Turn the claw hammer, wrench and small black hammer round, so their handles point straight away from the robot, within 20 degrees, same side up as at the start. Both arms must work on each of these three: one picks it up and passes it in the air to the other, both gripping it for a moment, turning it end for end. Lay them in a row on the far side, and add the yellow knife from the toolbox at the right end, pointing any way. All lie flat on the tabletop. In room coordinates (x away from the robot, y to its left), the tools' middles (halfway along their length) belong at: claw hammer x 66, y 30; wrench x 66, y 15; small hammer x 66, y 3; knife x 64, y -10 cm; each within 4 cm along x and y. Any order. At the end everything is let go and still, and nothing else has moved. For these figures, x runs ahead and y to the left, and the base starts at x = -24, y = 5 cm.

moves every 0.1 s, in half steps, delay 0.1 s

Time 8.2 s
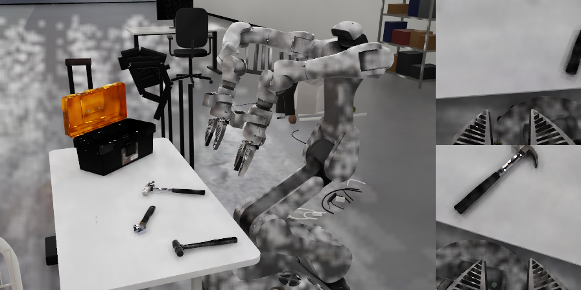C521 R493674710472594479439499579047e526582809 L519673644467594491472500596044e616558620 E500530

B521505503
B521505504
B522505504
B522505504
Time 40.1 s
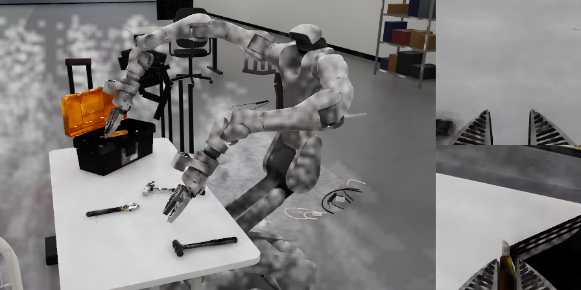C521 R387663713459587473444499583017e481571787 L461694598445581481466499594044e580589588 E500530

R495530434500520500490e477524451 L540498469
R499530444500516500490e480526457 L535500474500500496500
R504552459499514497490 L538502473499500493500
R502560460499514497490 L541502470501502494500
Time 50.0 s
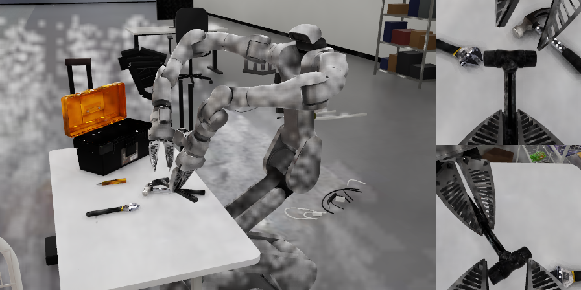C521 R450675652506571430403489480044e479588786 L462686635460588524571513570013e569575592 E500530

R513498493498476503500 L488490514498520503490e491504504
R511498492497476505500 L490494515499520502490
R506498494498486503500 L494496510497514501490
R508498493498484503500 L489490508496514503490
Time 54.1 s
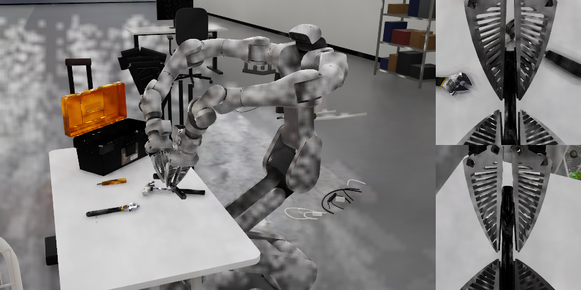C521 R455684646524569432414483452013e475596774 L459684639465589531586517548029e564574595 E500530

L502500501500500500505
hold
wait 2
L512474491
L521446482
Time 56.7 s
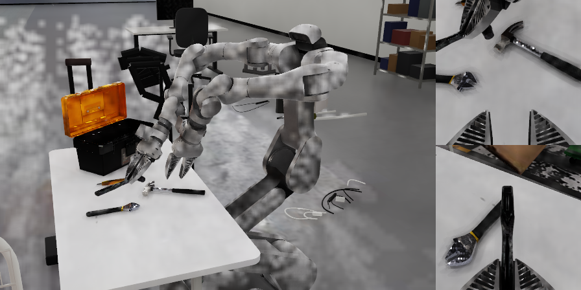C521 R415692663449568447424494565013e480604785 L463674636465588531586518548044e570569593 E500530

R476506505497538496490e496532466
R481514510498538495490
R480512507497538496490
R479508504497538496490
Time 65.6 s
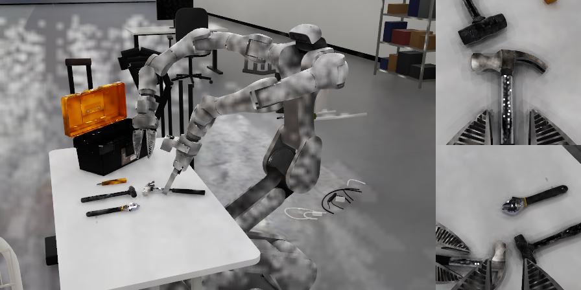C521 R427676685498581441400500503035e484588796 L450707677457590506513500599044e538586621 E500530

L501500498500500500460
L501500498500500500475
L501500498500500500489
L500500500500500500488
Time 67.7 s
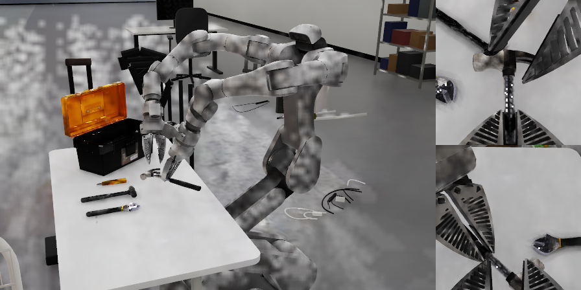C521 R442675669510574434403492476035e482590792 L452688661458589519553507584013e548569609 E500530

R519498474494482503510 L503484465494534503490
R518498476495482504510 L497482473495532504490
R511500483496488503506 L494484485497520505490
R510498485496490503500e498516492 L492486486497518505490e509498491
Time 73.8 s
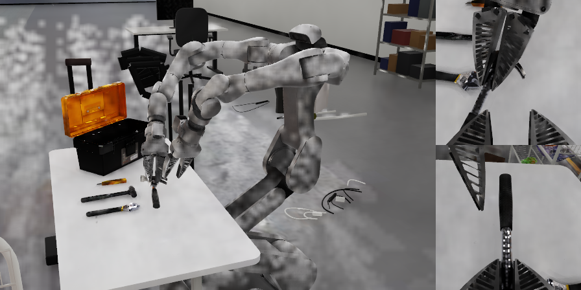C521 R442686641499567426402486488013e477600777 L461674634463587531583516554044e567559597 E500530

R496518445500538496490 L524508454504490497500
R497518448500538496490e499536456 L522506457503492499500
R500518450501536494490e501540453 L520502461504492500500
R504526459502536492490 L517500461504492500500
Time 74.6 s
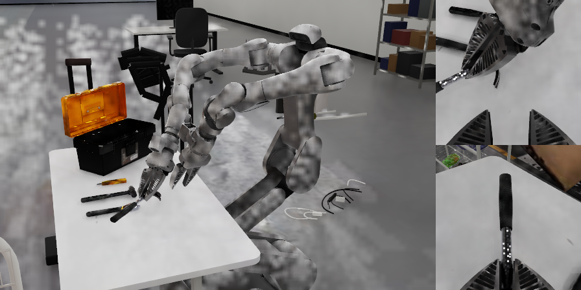C521 R435690622463567436410492544013e477612758 L468675618459586532575512565044e578562591 E500530

R501510457498538495490 L511500467504490500500
R503510461498538495490 L512500470505490498500e525516489
R503510461498538495490 L512500470505490498500e524516490
R505508462498538495490 L520512468505488498500
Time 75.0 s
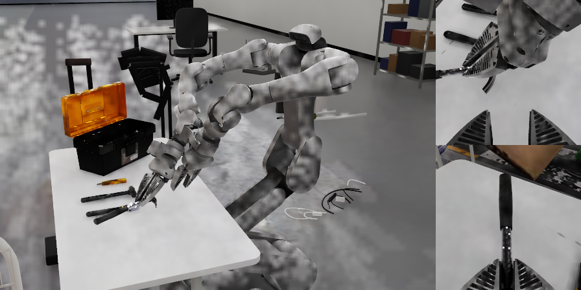C521 R433692616448568448426495567013e481618743 L469674613457584532571510569044e583564590 E500530

R506508464497538494490 L519512470505488498500
R507508467497536494490 L515508474505488498500
R506512469498534495490 L514506476505490498500
R509518475500524496490 L514508476506488497500
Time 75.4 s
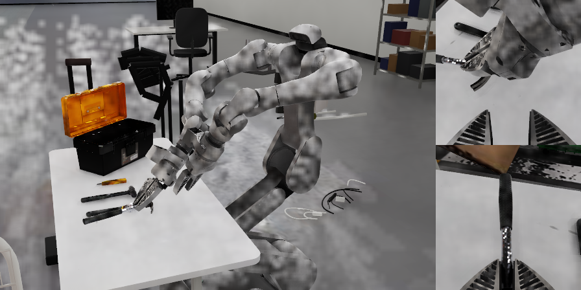C521 R432695611439570463447499585013e489622728 L471674608454583532566508575044e587566588 E500530

R502508476498516499490 L514508476506488497500
R501518487499508502490 L513508477505488498500
R506530494 L512506479505488498500
R506528497e504498493 L510506485504492497500
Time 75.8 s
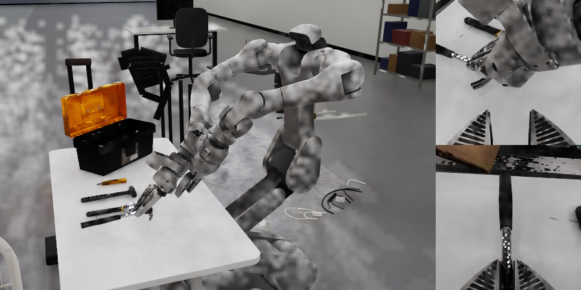C521 R432698609436570469457500590013e495622718 L473674604452582531561505579044e590567588 E500530

R505520496e498492495 L509506489504494497500
R499506493 L509506489504492497500
R499506493 L509506489503492499500
R504512497 L507504488503494499500
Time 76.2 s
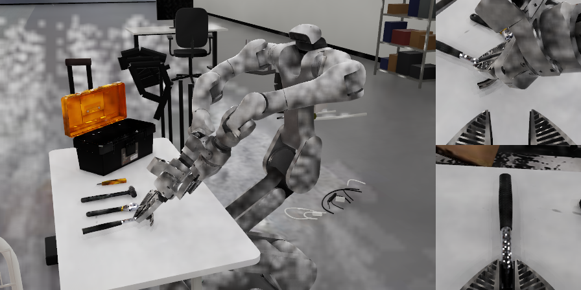C521 R432703608436570469456500590013e496622717 L474675601451582531557503582044e591567587 E500530

R505510498 L506504494
R506510497 L506504494504494497500
R504512497e498492495 L507504492505492498500
R504512497e497490496 L507504488504492497500
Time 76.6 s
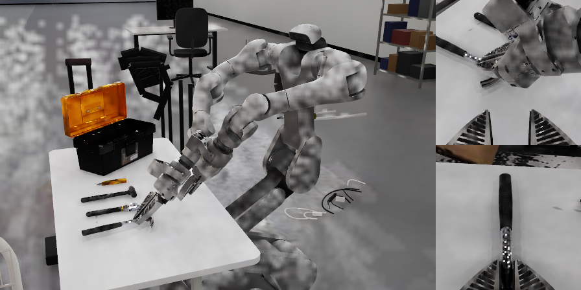C521 R432705609436570469456499590013e497623717 L475675600450581531554501584044e592568587 E500530

R498494492497500501524 L505502491501494498500
R500500500500500500524 L500500500500500500500 B500500500
R500500500500500500521 L500500500500500500500
hold
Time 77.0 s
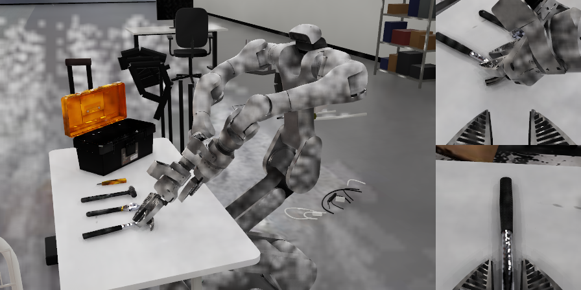C521 R432706609436570469457500590032e497623717 L475675599450581530552500585044e593568587 E500530

hold
hold
hold
hold
hold
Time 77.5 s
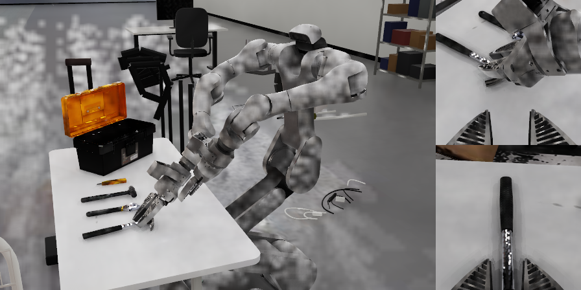C521 R432706609436570469457500590035e496622718 L475675599450581530552500585044e593568587 E500530

hold
R508466502501500498500
R516430504502500497500
R525410509505498491500
R532412513507498488500
R525392509506500490500
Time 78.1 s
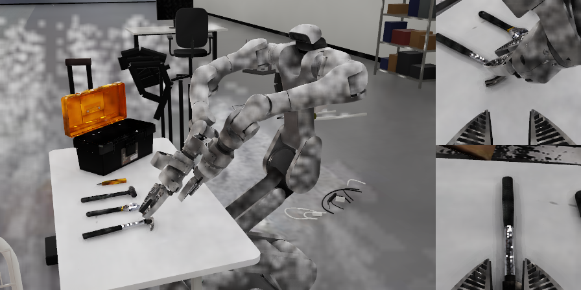C521 R437699611440574471457500590035e491615719 L475675599450581530552500585044e593568587 E500530

R530392508508500486500e474366490
R514428503504498493500
R501460494
R502496501
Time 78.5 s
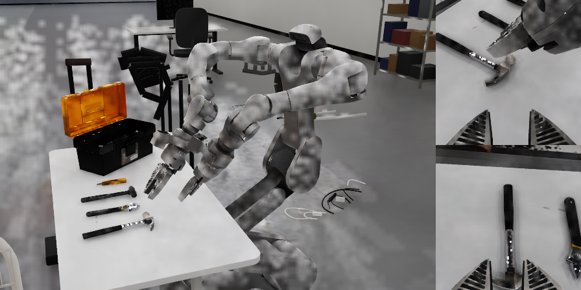C521 R443681613447580474457500590035e485593718 L475675599450581530552500585044e593568587 E500530

hold
hold
hold
hold
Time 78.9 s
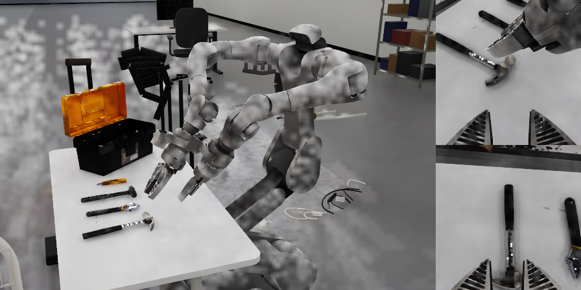C521 R443681613446580474456500590035e485592718 L475675599450581530552500585044e593568587 E500530

hold
hold
hold
hold
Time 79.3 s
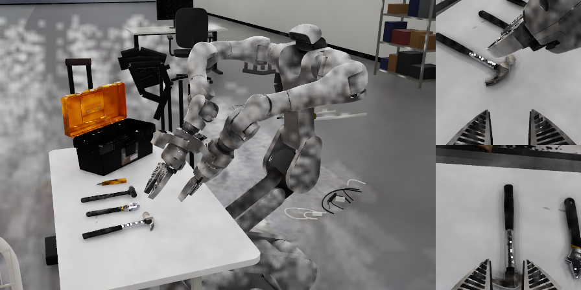C521 R443681613446580474456500590035e485592718 L475675599450581530552500585044e593568587 E500530

hold
hold
hold
hold
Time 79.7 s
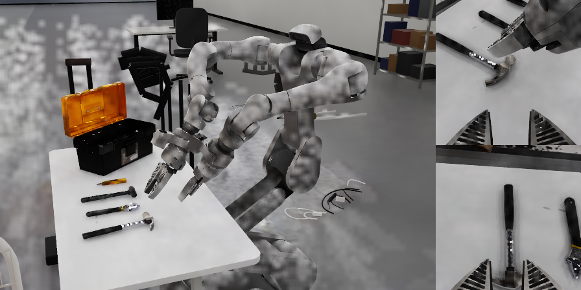C521 R443681613447580474456500590035e485592718 L475675599450581530552500585044e593568587 E500530

done
